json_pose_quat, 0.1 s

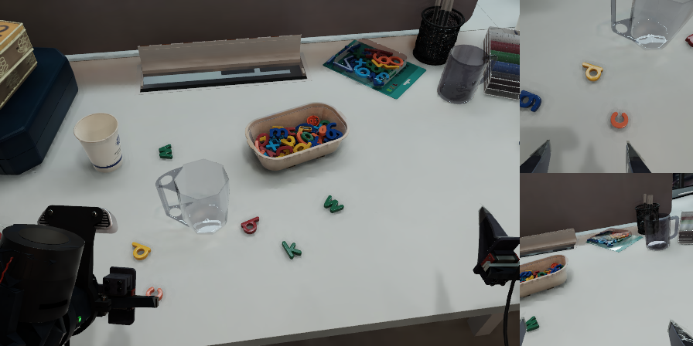R 242 -304 164, 100 0 -7, -1 -98 -19, 88. L 249 198 123, 70 -16 -70, -21 -98 1, 44. Camera -52 50 622, 66 -9 -74, -13 -99 0
{"right": {"position": [0.242, -0.304, 0.164], "rotation": [0.064, -0.729, 0.069, -0.678], "gripper": 0.088}, "left": {"position": [0.249, 0.198, 0.123], "rotation": [0.048, 0.916, -0.096, 0.387], "gripper": 0.044}}

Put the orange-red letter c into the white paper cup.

{"left": {"position": [0.250, 0.176, 0.100], "rotation": [0.033, 0.956, -0.117, 0.267], "gripper": 0.042}}
